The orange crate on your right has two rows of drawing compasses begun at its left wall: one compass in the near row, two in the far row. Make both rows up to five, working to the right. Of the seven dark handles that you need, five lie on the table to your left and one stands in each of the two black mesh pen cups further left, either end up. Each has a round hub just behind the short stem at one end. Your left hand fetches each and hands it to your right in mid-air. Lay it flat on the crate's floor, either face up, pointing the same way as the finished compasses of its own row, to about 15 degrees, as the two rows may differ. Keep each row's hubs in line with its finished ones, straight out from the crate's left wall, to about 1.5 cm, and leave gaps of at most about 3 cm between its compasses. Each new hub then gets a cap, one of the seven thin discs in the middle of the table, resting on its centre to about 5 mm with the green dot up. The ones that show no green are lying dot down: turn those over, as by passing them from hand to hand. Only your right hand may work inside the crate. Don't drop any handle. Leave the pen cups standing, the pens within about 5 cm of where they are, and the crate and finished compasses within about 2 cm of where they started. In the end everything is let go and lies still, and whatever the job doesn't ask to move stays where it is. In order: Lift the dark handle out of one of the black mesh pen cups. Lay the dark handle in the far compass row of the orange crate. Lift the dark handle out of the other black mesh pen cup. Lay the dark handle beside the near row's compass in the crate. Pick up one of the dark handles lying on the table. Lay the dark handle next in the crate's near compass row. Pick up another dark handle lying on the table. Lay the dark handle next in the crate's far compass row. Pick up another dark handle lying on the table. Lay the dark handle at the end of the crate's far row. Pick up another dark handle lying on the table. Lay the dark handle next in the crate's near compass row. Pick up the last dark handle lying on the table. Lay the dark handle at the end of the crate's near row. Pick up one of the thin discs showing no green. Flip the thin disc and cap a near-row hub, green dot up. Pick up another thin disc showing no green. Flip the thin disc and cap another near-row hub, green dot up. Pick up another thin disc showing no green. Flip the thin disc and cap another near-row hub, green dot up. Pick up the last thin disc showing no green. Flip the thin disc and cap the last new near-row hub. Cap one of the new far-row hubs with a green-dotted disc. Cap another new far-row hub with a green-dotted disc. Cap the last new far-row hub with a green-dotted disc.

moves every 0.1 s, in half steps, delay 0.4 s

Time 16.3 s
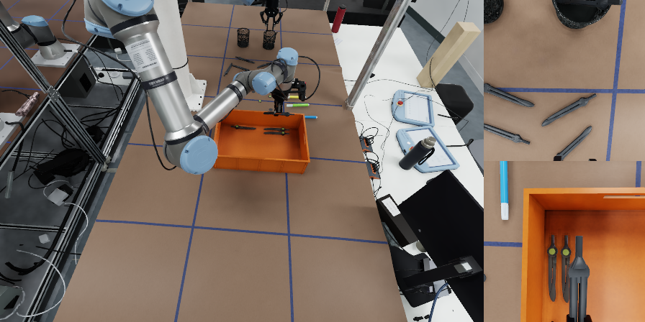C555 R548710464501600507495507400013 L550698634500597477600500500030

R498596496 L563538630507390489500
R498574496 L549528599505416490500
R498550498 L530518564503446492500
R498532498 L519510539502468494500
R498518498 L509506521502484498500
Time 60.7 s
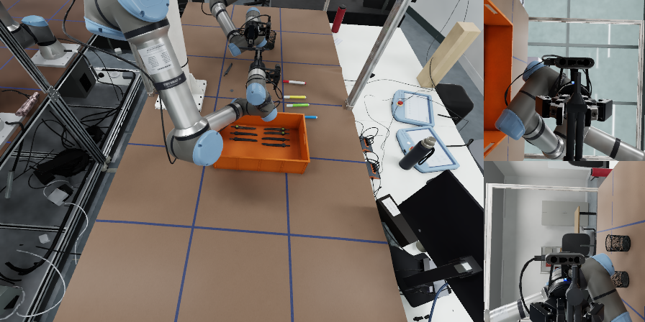C555 R524666524506503600500600497031 L515666529493501400500400499012

R500500506
hold
hold
hold
hold
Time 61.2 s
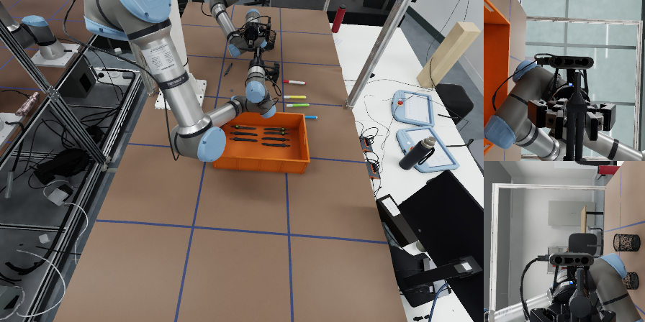C555 R524665529506500600500600500031 L515665527493500400500400500012

hold
R500498498500500502470
R500498498500500502470
R500498498500500502470
hold
R500498498500500500480
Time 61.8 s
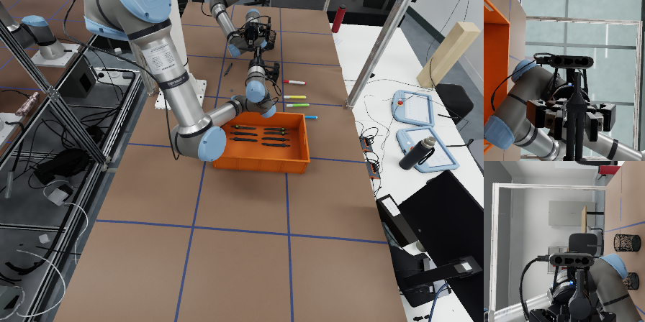C555 R524665529506500600501600500031 L515665527493499400500400501012

R500498498500500500488
R500498498500500498488
R500498498500500498488 L500502500502500500518
L500500500502500500518
R499500486 L500502506502500500518
